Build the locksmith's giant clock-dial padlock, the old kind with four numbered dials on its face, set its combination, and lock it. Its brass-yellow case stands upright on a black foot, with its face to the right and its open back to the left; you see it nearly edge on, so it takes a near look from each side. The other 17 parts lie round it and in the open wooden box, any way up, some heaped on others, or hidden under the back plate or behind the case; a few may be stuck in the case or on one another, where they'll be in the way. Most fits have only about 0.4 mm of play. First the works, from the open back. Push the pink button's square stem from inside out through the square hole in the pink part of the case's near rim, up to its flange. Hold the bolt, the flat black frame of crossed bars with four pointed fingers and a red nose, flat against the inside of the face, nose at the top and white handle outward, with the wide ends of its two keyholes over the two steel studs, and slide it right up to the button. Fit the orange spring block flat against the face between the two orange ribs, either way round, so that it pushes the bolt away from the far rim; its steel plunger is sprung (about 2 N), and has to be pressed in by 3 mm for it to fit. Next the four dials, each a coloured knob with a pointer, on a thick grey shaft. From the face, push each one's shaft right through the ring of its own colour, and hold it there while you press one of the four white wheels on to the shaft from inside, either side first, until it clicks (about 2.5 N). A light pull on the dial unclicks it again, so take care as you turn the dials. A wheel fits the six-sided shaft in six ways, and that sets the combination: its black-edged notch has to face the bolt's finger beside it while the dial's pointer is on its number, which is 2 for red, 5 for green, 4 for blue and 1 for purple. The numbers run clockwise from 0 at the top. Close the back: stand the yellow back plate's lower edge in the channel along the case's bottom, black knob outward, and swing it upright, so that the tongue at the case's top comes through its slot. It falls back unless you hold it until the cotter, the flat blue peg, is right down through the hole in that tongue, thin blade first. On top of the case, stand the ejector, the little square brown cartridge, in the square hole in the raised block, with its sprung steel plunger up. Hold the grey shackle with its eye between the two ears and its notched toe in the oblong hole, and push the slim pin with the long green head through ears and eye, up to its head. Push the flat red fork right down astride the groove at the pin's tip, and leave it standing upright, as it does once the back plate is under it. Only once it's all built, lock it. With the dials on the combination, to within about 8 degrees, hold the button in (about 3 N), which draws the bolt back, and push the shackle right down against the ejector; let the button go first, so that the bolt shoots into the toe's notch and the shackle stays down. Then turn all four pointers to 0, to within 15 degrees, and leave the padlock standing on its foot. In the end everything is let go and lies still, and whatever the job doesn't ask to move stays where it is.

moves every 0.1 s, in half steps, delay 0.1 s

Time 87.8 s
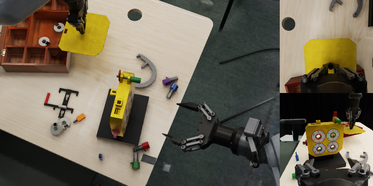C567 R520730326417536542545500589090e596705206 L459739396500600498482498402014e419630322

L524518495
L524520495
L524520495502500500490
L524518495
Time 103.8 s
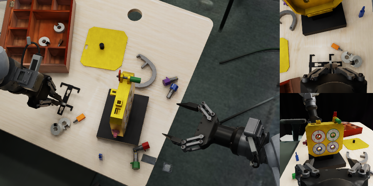C567 R520730326417536542545500589090e596705206 L447750343537593505466519408006e371632277

L522486495530524497494
L520490493528524497494
L524488493528524497494
L520490495530522497494
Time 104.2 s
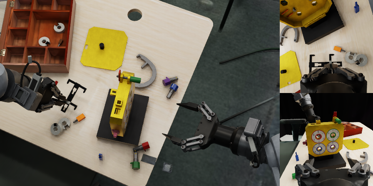C567 R520730326417536542545500589090e596705206 L451747344541589519451539422006e369631271

L522490493528524497494
L520492491528524497494
L520490493528524497494
L520492489526524497494e498484492
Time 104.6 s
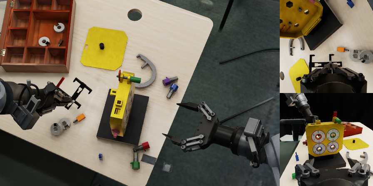C567 R520730326417536542545500589090e596705206 L454745344546583531440555442006e367630267

L520490493528526497494e500484498
L518492495528526499494
L516492495526524497494
L518492495526526497494
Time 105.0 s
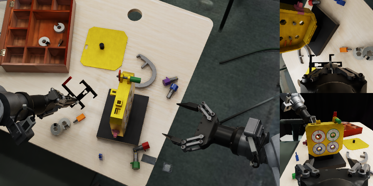C567 R520730326417536542545500589090e596705206 L459743343555574539431567471006e367628266

L514494495526526499494
L512494499526524499494
L514494499526526497494
L512494499526526497494
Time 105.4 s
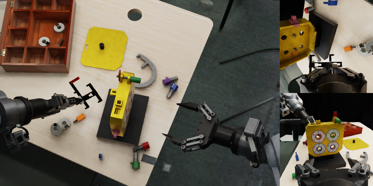C567 R520730326417536542545500589090e596705206 L463741343564565541430571499006e367628267

L510496500526526499494
L512496499526526499494
L512496501524526499494
L512496501524526499494
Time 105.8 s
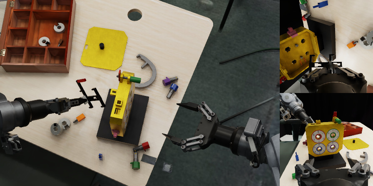C567 R520730326417536542545500589090e596705206 L465739342572557539432570523006e368628270

L512494501524528499494
L510494500524528499494
L510494504526526499494
L510496504524528499494
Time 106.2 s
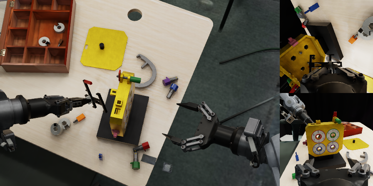C567 R520730326417536542545500589090e596705206 L469738342580549533441564549006e370630274

L512496501524528499494
L510494506526528499494
L512492503524528499494
L510494508524528499494
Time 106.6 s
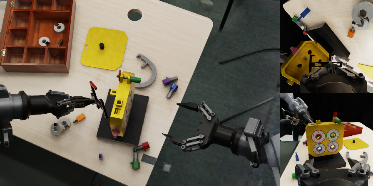C567 R520730326417536542545500589090e596705206 L472737340587543523454553571006e372633279

L512490507526528499494
L512490507524528499494
L512490507524528499494
L514492509526528499494
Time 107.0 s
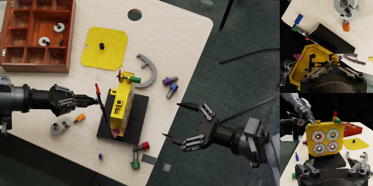C567 R520730326417536542545500589090e596705206 L475735340591539510475538589006e375636284

L514492507524530499494e513524517
L514490507524530499494e513526515
L512490509524528497494
L512492507524528497494
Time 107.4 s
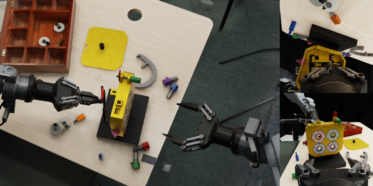C567 R520730326417536542545500589090e596705206 L478734339592538497493524597006e377639288

L514494507524528499494
L514490509524528497494
L516490507518520497494
L514494507512512499494
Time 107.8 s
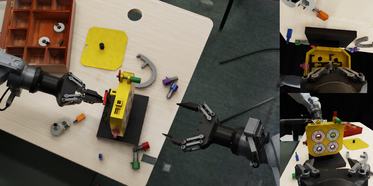C567 R520730326417536542545500589090e596705206 L480733338591538484514508599006e381642293

L512494503508508498494
L514494505506508498494e504516502
L510496504506506500494e502516500
L510494506
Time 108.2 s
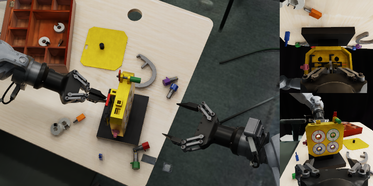C567 R520730326417536542545500589090e596705206 L483733338590539479522502598006e383644294

L510496502
L512496501
L512496499
L514496501
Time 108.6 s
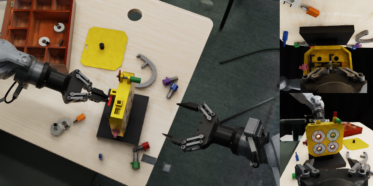C567 R520730326417536542545500589090e596705206 L484733338590539480522501598006e383645294

L514496501
L514496501
L514496501e498512496
L514494501e498514494
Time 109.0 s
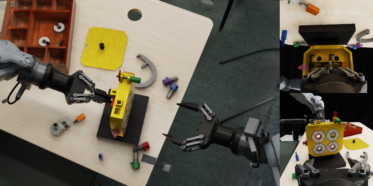C567 R520730326417536542545500589090e596705206 L486733338590539480522501598006e383645295

L512494499
L506496502
L502498502
L502498504
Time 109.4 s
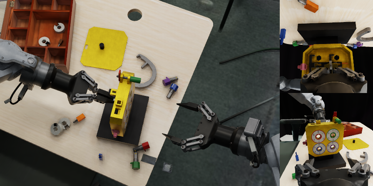C567 R520730326417536542545500589090e596705206 L488732338590539480522501598006e383647294

L502496504
L502496504
L502496504
L502496504
L502496504
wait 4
L502496500
L506494500
L504494502
hold
hold
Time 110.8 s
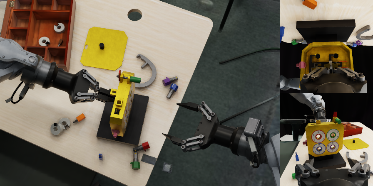C567 R520730326417536542545500589090e596705206 L489731338590538480521501598006e383647294

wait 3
L502500500
L506500498
L508500498
L508500498
L510500498
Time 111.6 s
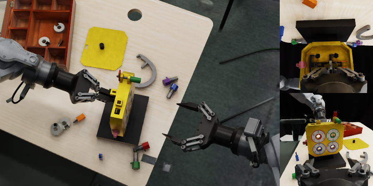C567 R520730326417536542545500589090e596705206 L489731338590539480521501598006e383647294

L510500498
L512500497
L512500497
L510500498
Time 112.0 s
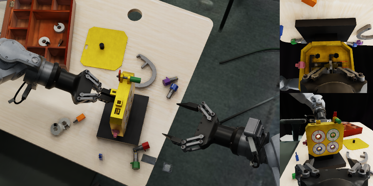C567 R520730326417536542545500589090e596705206 L491731337590539480521501598006e383647294

L510500498e500512496
L508500498e500512496
L508498498
L508498496
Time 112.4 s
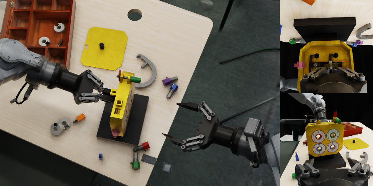C567 R520730326417536542545500589090e596705206 L491731338590539480521501598006e383648294

L500500500
hold
hold
hold
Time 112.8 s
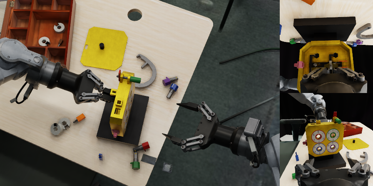C567 R520730326417536542545500589090e596705206 L491731338590539480521501598006e383648294

hold
L500500496
L500500494
L500500492
L504502492
L506504490
